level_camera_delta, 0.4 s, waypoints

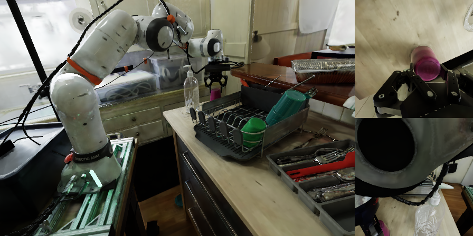R 203 356 1058, 0 100 0, -99 0 17, 59. Camera 426, -5 44 90, 99 10 0

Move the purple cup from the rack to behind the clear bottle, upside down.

R499502498500500501523
